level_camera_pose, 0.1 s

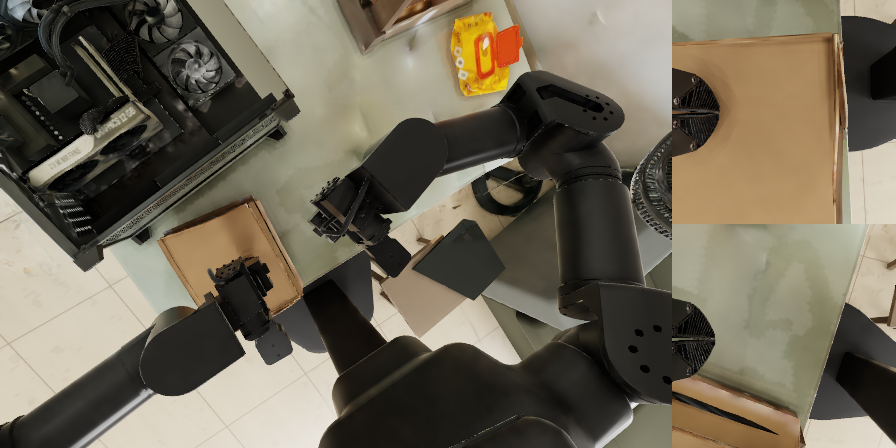R 135 678 -55, 2 99 -11, -68 -7 -73, 0. L -15 723 -157, 0 100 0, -90 0 -44, 0. Camera 870, 23 97 -10, 97 -24 0
R534670236502599489432493427000 L496681211500600500410500456000

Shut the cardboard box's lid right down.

L496682211500600500410500456000
